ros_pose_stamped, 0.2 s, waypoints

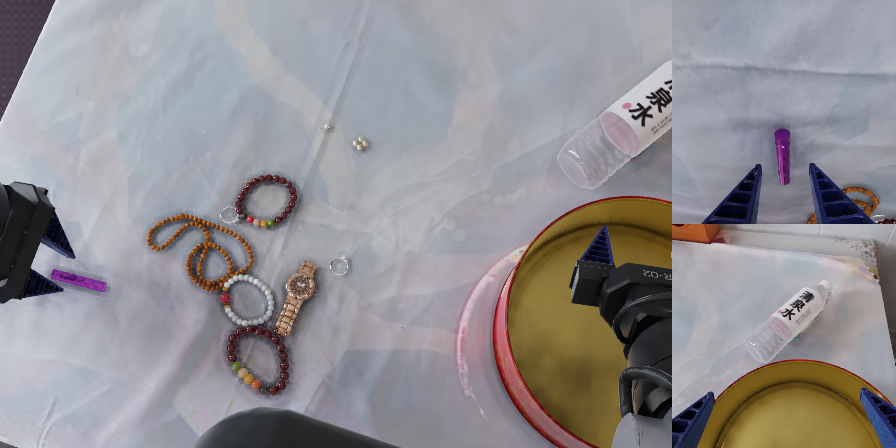R 444 -220 212, 82 12 -57, 16 -99 2, 103. L 282 348 31, 2 -26 -97, 100 5 1, 36. Camera 104 -22 1092, 29 9 -95, 31 -95 0
right_pose: {position: {x: 0.4443, y: -0.2199, z: 0.2123}, orientation: {x: -0.882, y: -0.076, z: -0.465, w: 0.027}}
right_gripper: {position: 0.1034}
left_pose: {position: {x: 0.2816, y: 0.3484, z: 0.0310}, orientation: {x: 0.684, y: 0.717, z: -0.087, w: 0.099}}
left_gripper: {position: 0.0359}

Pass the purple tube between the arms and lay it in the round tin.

left_pose: {position: {x: 0.2807, y: 0.3472, z: 0.0165}, orientation: {x: 0.686, y: 0.715, z: -0.091, w: 0.095}}
left_gripper: {position: 0.0356}
